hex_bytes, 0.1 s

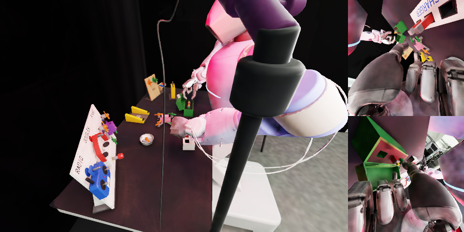R 108 498 978, -3 80 -60, 100 0 -4, 30, tips -52 -69 199, -48 -107 199, -28 -75 101, -8 -76 93, 11 -84 84. L 42 473 634, 16 64 75, -98 18 5, 27, tips -48 77 195, -46 112 194, -28 79 96, -7 80 91, 13 87 82. Camera 597, 0 55 83, 100 0 0

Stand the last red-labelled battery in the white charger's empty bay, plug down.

7F87F38077EB8157E4A898008008008008008008008008008008008008008008007D48377F78167B17D4B1A800800800800800800800800800800800800800800800
